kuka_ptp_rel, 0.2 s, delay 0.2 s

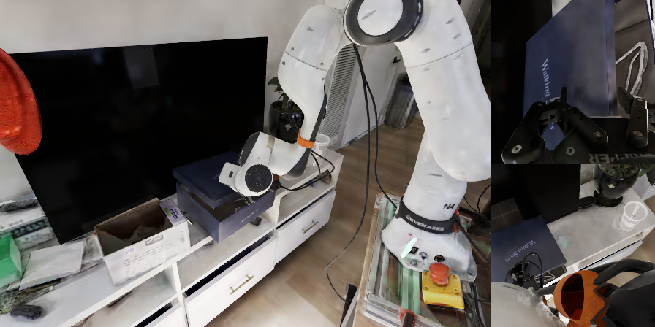R joints 6 31 7 -130 -103 132 47, 553 10 146, 50 -58 -64, -63 26 -73, 74. Camera 156 681 736, 41 -74 -53, -86 -50 3

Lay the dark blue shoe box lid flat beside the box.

PTP_REL {A1 2.56, A2 0.64, A3 -0.07, A4 -1.40, A5 -1.99, A6 -5.93, A7 6.44}
GRIP(56.3)
